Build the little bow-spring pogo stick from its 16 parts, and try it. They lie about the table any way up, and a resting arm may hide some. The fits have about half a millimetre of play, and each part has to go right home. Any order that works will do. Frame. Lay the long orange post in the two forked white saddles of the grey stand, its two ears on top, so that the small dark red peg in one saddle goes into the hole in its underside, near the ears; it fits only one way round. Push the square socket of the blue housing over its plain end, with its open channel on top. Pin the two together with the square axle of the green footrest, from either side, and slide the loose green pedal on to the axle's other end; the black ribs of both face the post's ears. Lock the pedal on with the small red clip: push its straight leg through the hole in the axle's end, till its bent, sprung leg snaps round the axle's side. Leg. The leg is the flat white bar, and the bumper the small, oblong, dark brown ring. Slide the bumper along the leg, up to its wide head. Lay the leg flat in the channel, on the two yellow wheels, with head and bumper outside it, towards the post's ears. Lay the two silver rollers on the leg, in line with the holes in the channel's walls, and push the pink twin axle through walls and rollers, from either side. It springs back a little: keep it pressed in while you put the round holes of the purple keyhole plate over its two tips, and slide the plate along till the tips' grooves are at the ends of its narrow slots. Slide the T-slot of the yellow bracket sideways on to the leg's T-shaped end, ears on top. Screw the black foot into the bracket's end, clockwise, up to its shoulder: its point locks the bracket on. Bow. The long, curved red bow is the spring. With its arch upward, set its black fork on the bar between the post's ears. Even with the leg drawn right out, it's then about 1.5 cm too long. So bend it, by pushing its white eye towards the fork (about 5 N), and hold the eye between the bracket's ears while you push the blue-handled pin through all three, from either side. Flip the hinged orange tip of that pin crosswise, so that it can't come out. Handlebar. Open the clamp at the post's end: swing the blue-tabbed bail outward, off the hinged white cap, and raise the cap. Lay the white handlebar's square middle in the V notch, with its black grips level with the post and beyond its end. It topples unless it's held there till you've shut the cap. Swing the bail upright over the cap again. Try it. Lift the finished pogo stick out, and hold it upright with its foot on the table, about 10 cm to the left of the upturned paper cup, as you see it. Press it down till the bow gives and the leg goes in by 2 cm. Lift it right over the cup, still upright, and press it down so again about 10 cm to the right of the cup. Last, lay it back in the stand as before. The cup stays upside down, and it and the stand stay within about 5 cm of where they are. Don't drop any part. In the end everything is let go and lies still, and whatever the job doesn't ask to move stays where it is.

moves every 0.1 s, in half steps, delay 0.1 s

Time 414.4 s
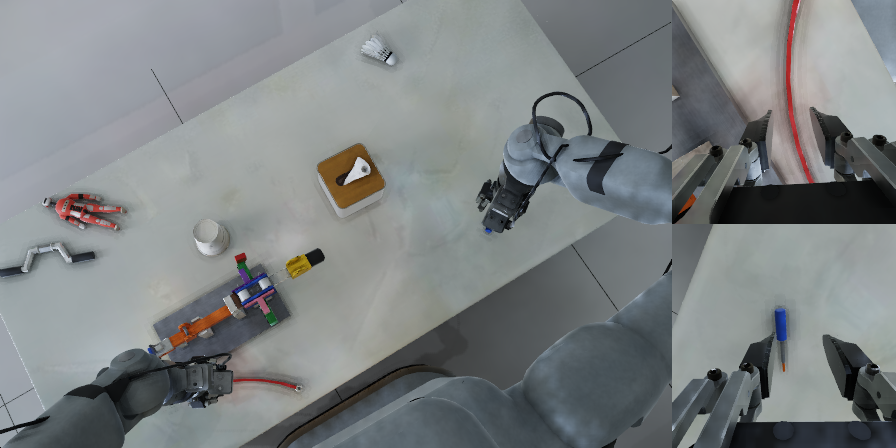C576 R581820335500600498411501546041e633684295 L445826254523597503507501400031e384691199

R514520502
R513516499503498499500
R511516500
R509514499
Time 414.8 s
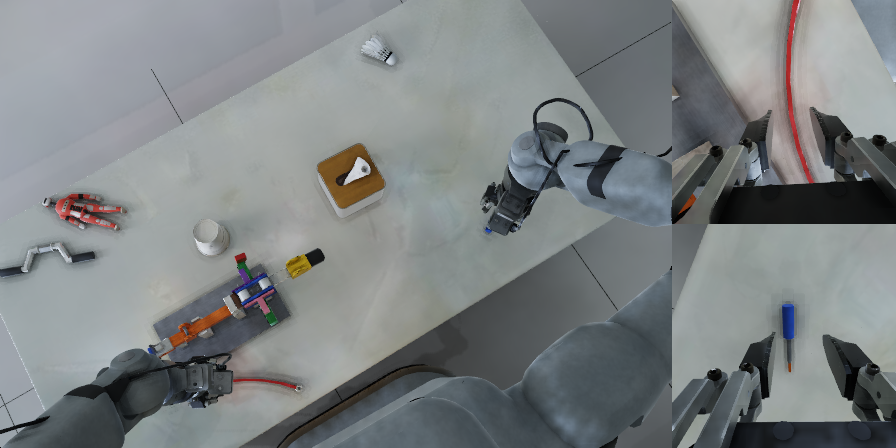C576 R583823335500600500411500545041e633685295 L445826254523597503507501400031e384691199

R510514502501498498500
R509514504
R504510500
R504506500
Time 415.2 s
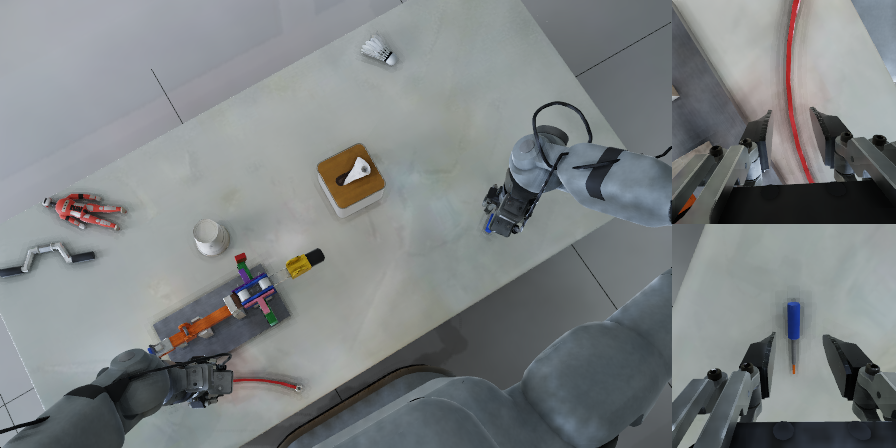C576 R585825335501600500410501544041e632685296 L445826254523597503507501400031e384691199

hold
hold
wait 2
R499522502494498504500 L508524501503498499500
R501540503489498506500 L513542501
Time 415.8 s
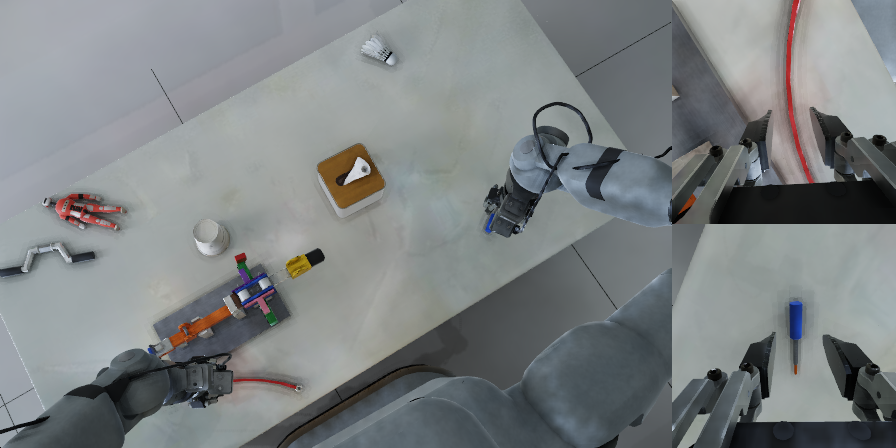C576 R584827335499600498410500543041e631687297 L445828254523597504508503400031e385692199

R510542507489500504500 L516544494
R512534507492500503500 L513536499500498500500
R509518504 L509520499
R506516502 L506516501
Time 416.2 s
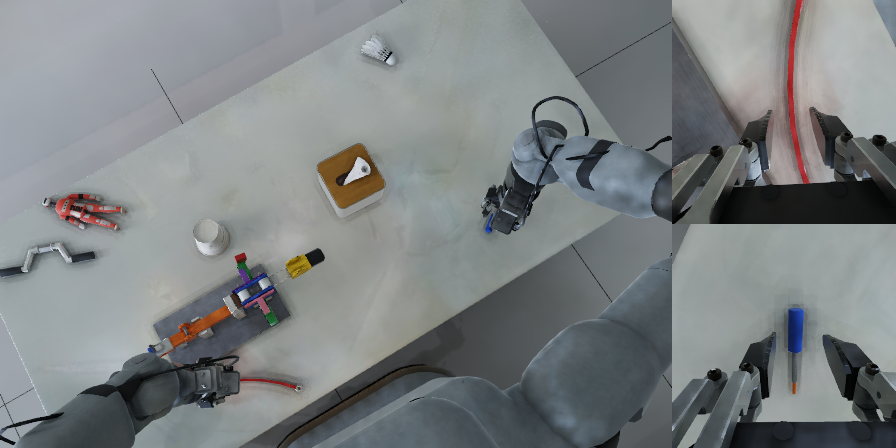C576 R586834336496600492410500543041e628690300 L448835253523597504509503400031e386696202

R500518500 L507516503
R499518497 L508518501
R501512498 L506512501
R503512499 L506510502
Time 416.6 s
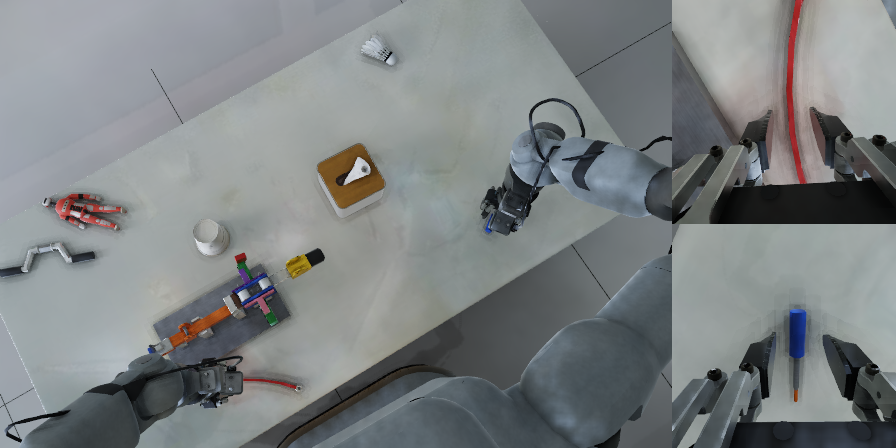C576 R585837336496600492410500543041e626692302 L448838254522597505509503400031e386698204

R502514501 L507512503
R500514500 L509514504
R500514500 L508512501
R502508501498500499460 L506506502500500500470
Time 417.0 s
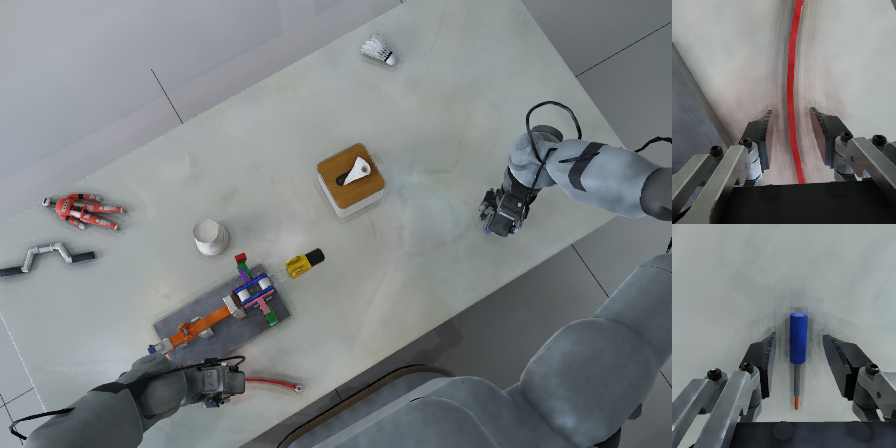C576 R585840335496600492410500543041e626693302 L449841254522597505509503400031e387700205

R502502501498500499460 L504502502500500500470
R501500503500502500471 L503500503501500498481
R499498502500502500488
R499498502500500500488
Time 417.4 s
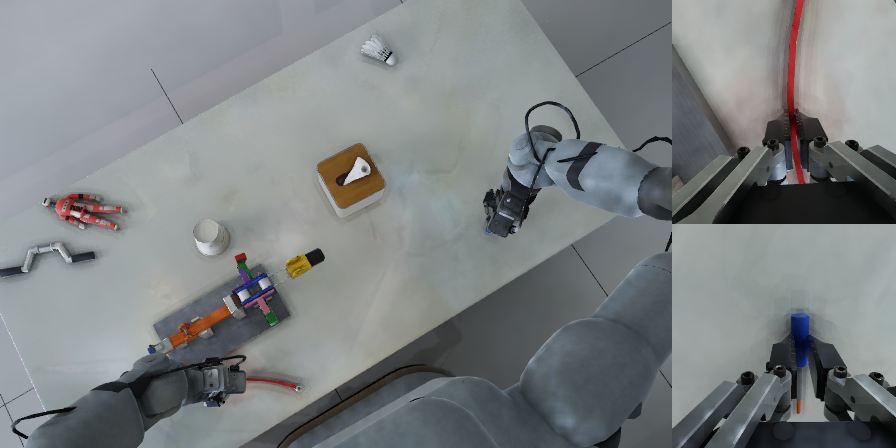C576 R586840335496600491410500543013e625693302 L449841254523597505509503400005e387700205

R499498502500500500488
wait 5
R485462494502498501490 L502456501
R470424485 L502410501
R444436478504494502490 L497410516511502505497
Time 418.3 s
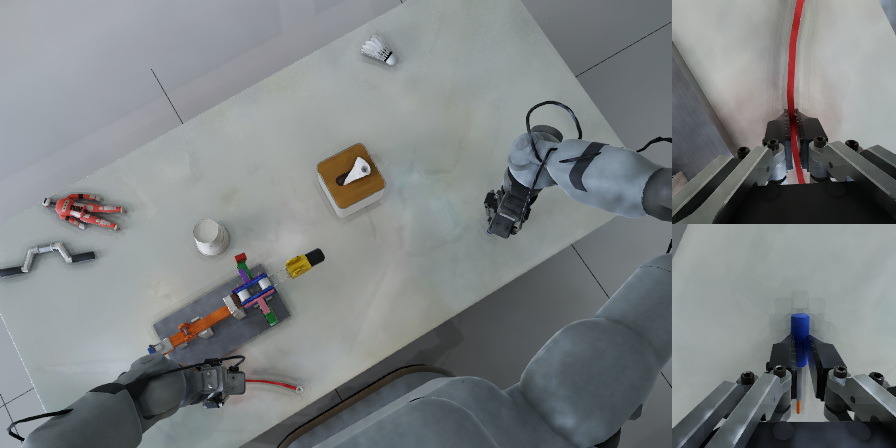C576 R585833333498600491409502542013e627691301 L449833253523597504509502400005e386697202

R425466472503492503490 L495430526520504509497
R424480463501490503490 L495440522521504507497
R450486480502494501490 L499460513514502504497
R448490480504494502490 L496468514513502506497
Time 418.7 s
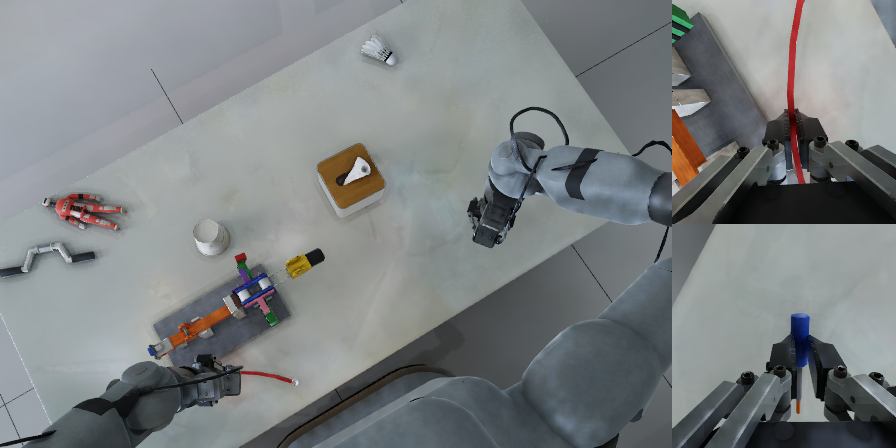C576 R573828327498600492407501537013e628689301 L448821258518597517507516401005e384689193

R442490473504494502490 L491464520518504508497
R427488462501490503490 L492456523521504507497e502488451
R451492477502492501490 L497470512514502504497e502496464
R450492479502494501490 L497472516514500504497
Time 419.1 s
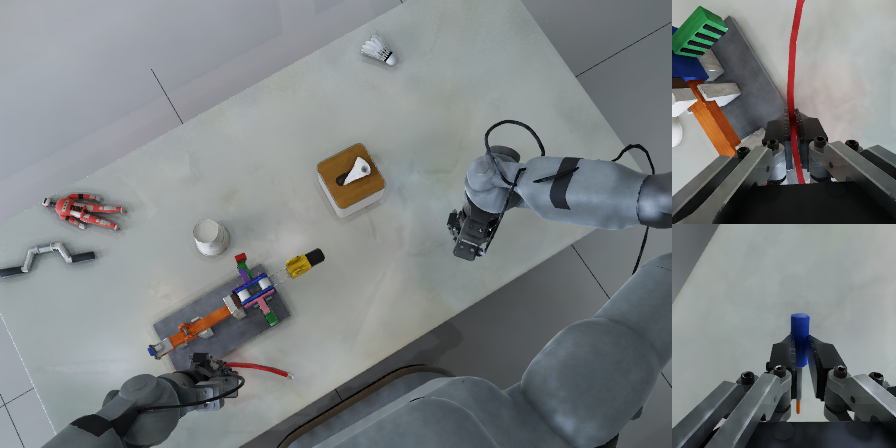C576 R563827321498600493406501533013e625691303 L446815262514595528504528404005e384687186

R442492473504494502490 L492466523518502508497
R426492466503490503490 L492460523520504509497
R452494475502494501490 L497472512513502506497
R452496475502494501490 L494474513513502506497
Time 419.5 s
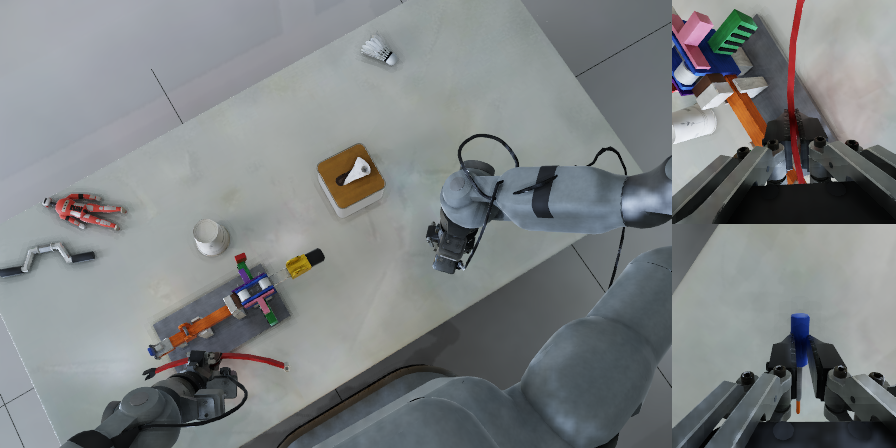C576 R552826315499600495404500529013e621694306 L445808266510591539500539408005e385685181

R443496471502494501490 L491468520518502508497
R430496461501490503490 L490464524523502508497
R455496474502494501490 L496476514514502504497
R455498474502494501490 L496478509511502505497
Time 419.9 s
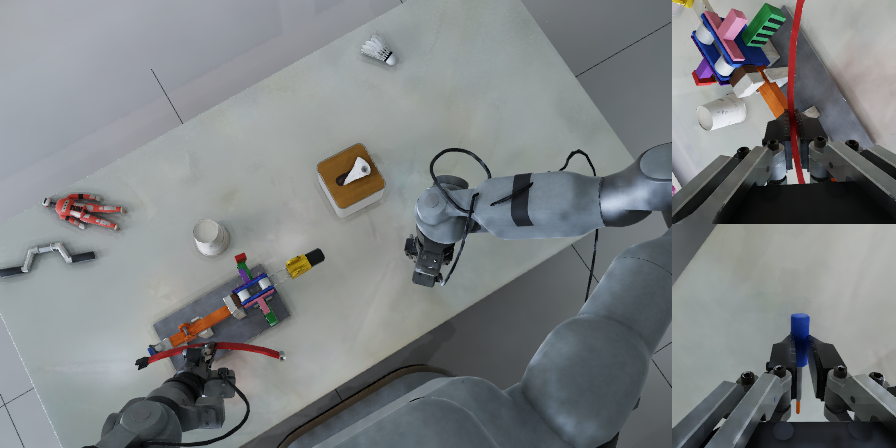C576 R542825309499600496403500525013e615698310 L443802270507586551497551414005e385684176

R446500468502494501490 L492468518518504508497
R433500458500492500490 L491464520520502509497
R457500473500494500490 L495478511513500506497
R455500474502494501490 L497480512514502504497e506504476
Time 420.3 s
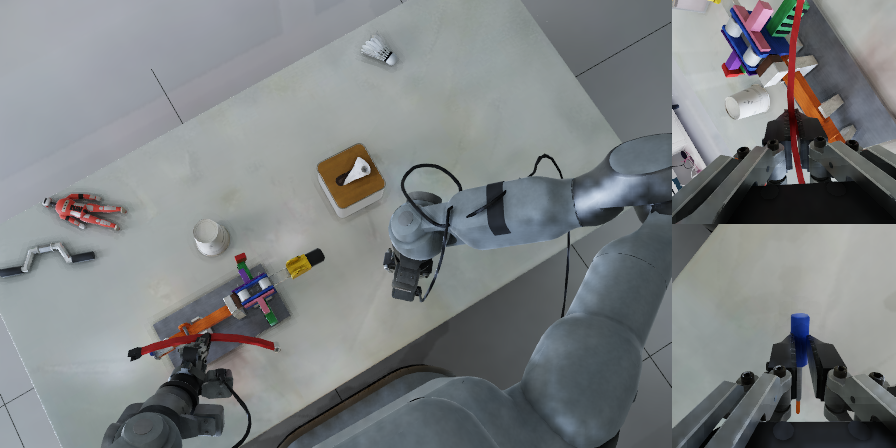C576 R532826303499600496402500520013e608703314 L442796274504579561492561421005e386683172

R447502471503494499490 L492472518518502508497e507504473
R431500457502490501490 L489466521520502509497
R457500473502494501490 L496478514514502504497
R458504471500494500490e465528505 L492478514513502506497
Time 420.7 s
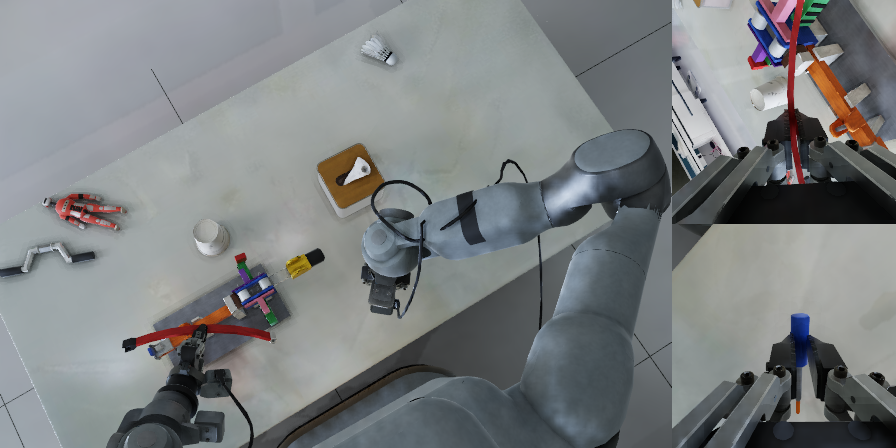C576 R521825297499600498401500516013e598708317 L440791278502571571487570430005e387684168

R449506467500494500490e452536505 L491472520518502508497
R430504461501492503490 L489468519520502509497
R456502481 L494482508511502505497
R455506478502496501490 L493482512513500506497
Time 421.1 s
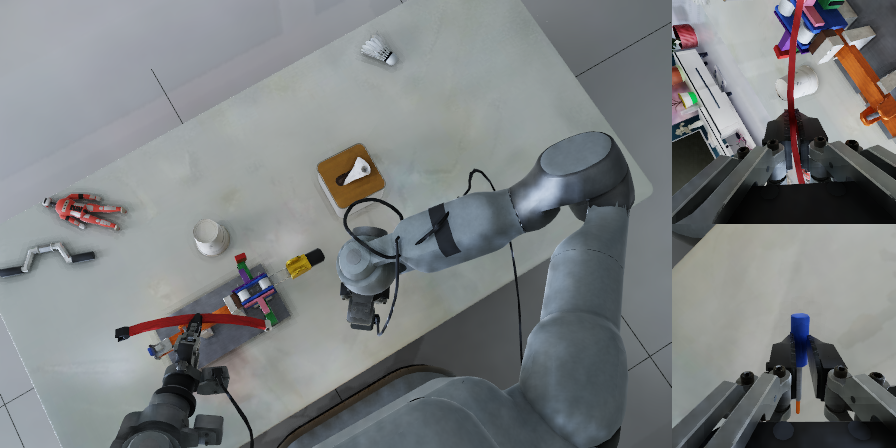C576 R511826291500600499401500510013e588713319 L439785282500562579482577439005e388683167

R448512473503496499490 L491474520518502508497
R440510463502492501490 L491476516517502507497
R460510476 L493482512513502506497
R476520485 L492486509511502505497
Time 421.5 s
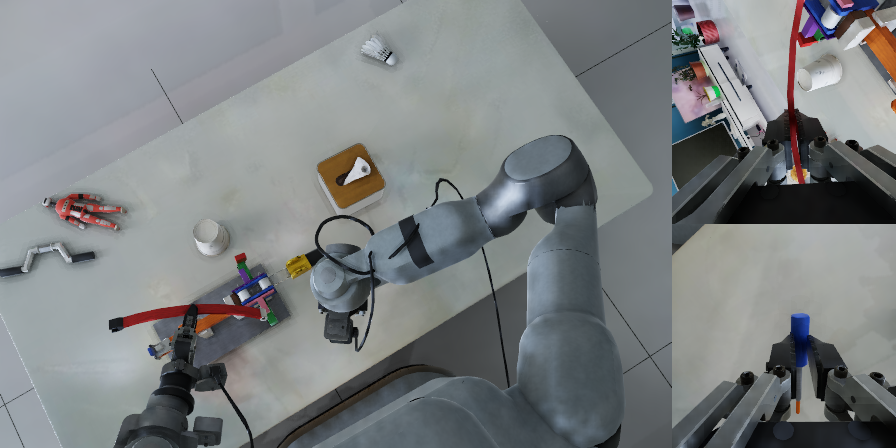C576 R501828285500600500400500507014e579718319 L438779286499551586478584450005e388684167

R487530490501498498490 L491486511511500505497
R489528491 L492488509509500504497
R491524492 L497490507507502503497e503508493
R492520494 L495492507506500502497e503508493
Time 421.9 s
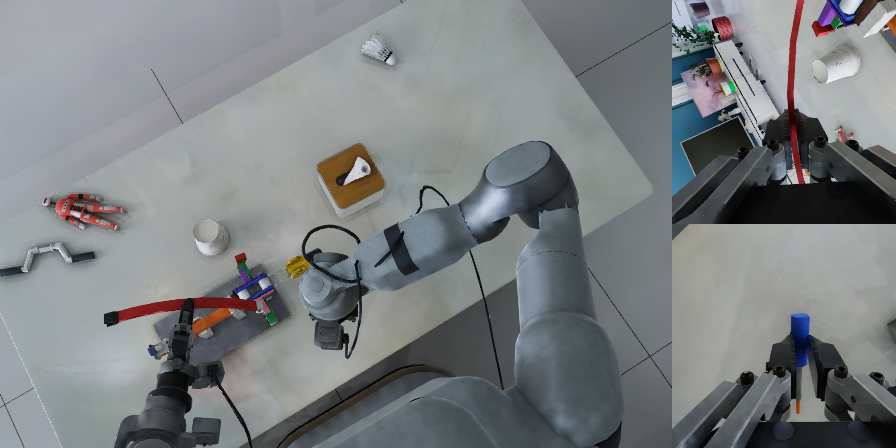C576 R498833284500600500400500506014e574721318 L437777287499545589475586456005e388684167

R496516494 L491492507506500502497
R496514494 L493492506505500504497
R494516493500498500490 L493492506505500504497
R494516493 L497490507506500502497
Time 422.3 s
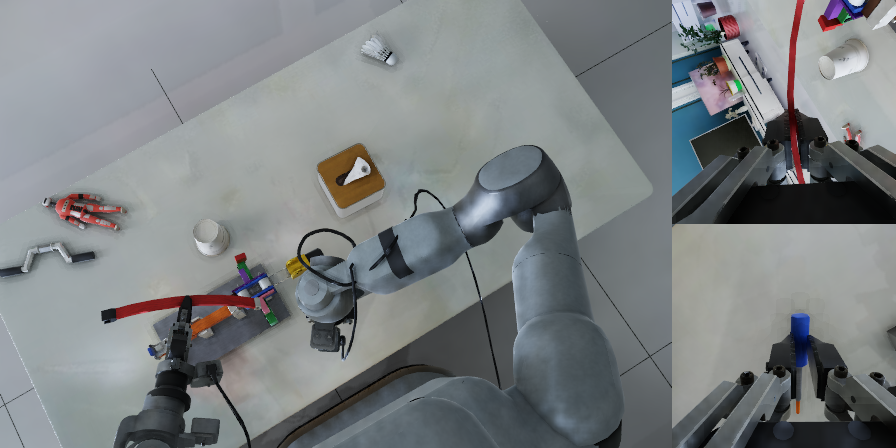C576 R497836283500600500400500506014e572723318 L436775288498542591473587459005e388685166

R496512494 L498494506
R500506496 L498496504
R499504497e505510493 L497498503
Re505508493 L497498503
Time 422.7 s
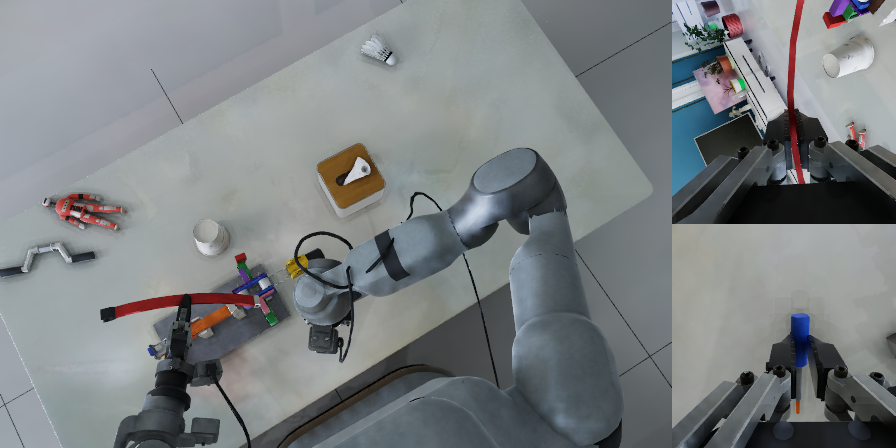C576 R497837282501600501400501505014e571724317 L436775289498541591473588460005e388685166

L498496504
R497498503 L499496502
L499496502
L499496502
L499496502
L499496502
hold
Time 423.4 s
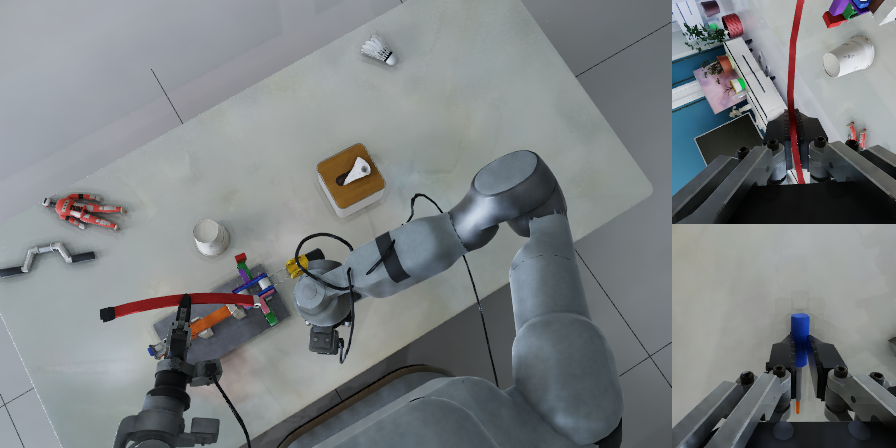C576 R496837282501600500400501505014e571725316 L436775289498541591473588460005e388685166

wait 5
R500506500
R500512500
R500512500
R501514498
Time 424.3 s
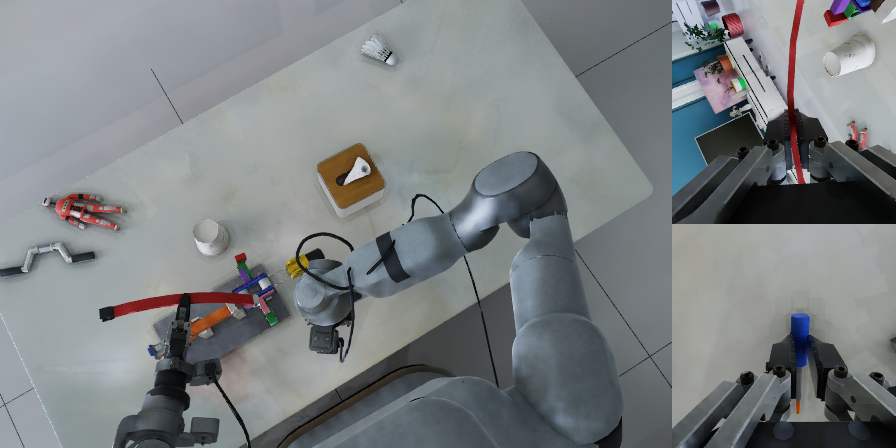C576 R496839283500600500400500506014e571725316 L436774289498540591473588461005e388685166

R499516497
R501514498
R503508497
R503504497
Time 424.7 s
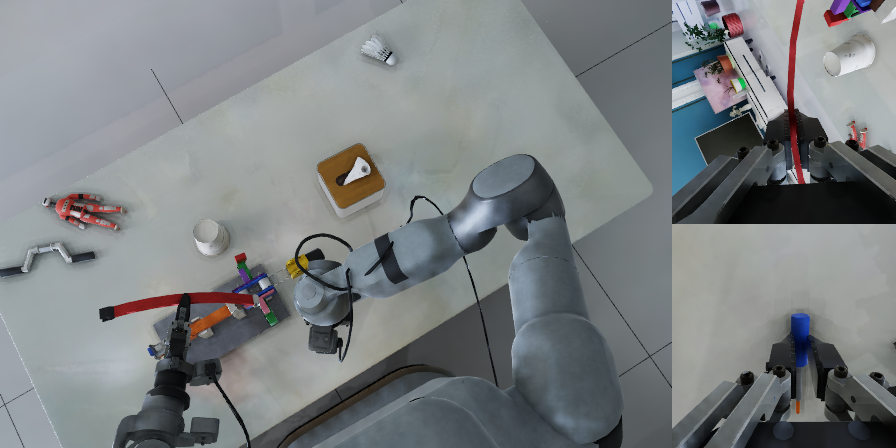C576 R496840283500600500400500506014e571726316 L436774289498540591473588461005e388685166

R503504497500498500518
R503504497500498500518
R506504496498500499515
R506502496499500497505
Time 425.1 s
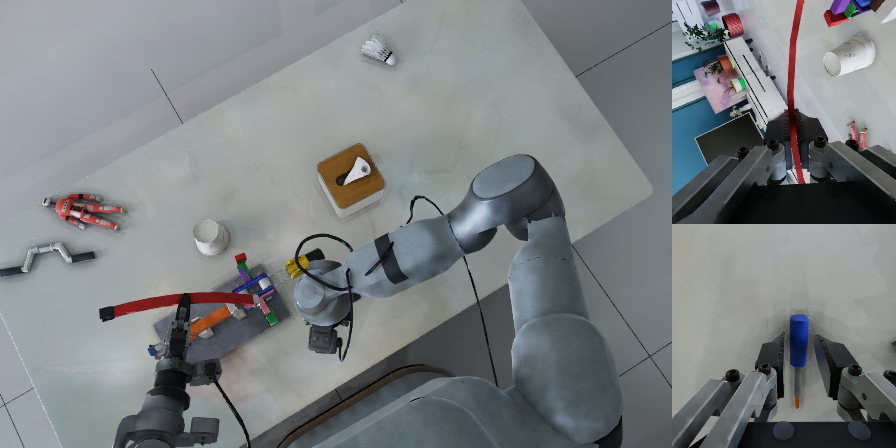C576 R496841283499600500400499505029e571726315 L436774289498540591473588461005e388685166

R505502498
hold
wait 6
R499452502497502501500
R497406503497506501500
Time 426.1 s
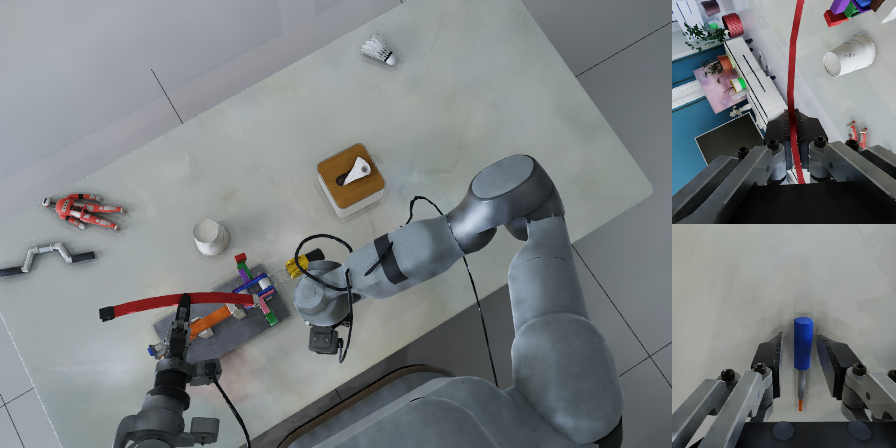C576 R498838282502600499400502506030e572725316 L436774289498540591473588461005e388685166

R476396511491518505508
R465410511483528508508
R466426522483534508505
R468432523484536506500
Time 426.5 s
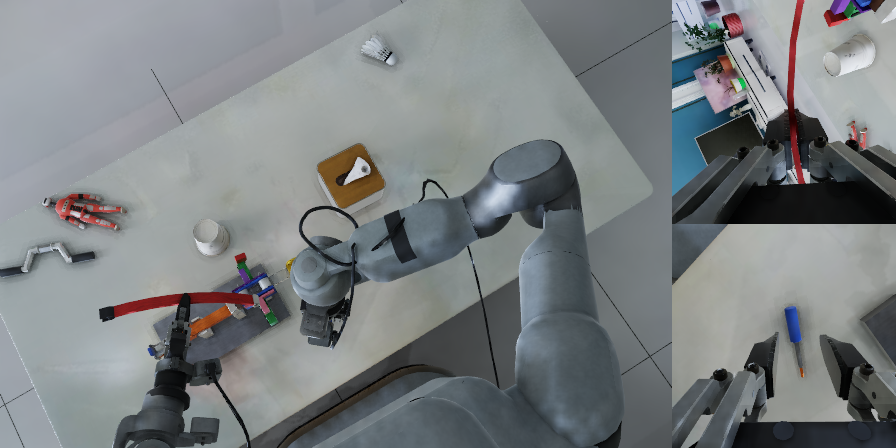C576 R494820283498599489403501523037e577720319 L436774289498540591473588461005e388685166

R470436520482536505500
R467438521482534505500
R469442521482534505500e521484502
R470446520482536505500e523484503
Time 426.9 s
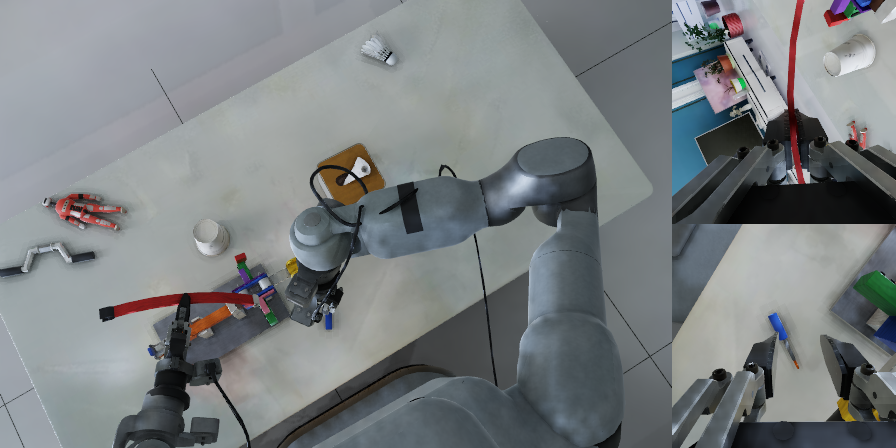C576 R488808285492597476412504547037e583718319 L436774289498540591473588461005e388685166

R471446527485536504500
R470446524484534506500
R469448521482534505500
R472450520482536505500
